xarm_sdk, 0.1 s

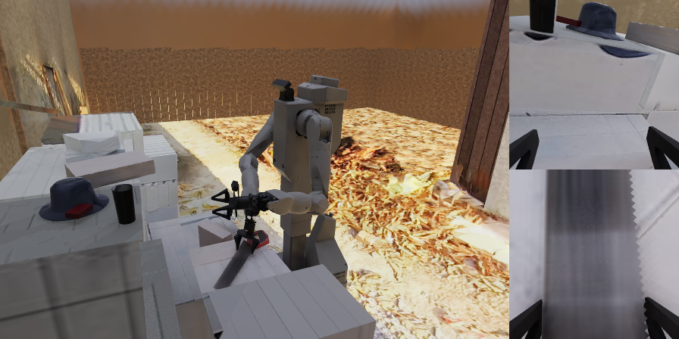R 499 367 205, 35 36 -86, 72 -70 0, 80. L 689 524 571, 97 -23 -1, -22 -96 19, 89. Base. Camera 1002 1764 1193, -35 -87 -34, -93 37 0
right.set_servo_cartesian([498.9, 367.2, 204.9, 180.0, -30.2, 45.9])
right.set_gripper_position(758)
left.set_servo_cartesian([689.1, 524.2, 571.5, 91.8, -78.8, 75.1])
left.set_gripper_position(840)
base.move(0.0, 0.0, 0.0)

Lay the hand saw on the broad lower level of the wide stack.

right.set_servo_cartesian([495.1, 367.4, 201.0, 180.3, -29.5, 46.1])
right.set_gripper_position(377)
left.set_servo_cartesian([689.2, 524.0, 571.4, 91.6, -78.8, 75.1])
base.move(0.0, 0.0, -0.1)
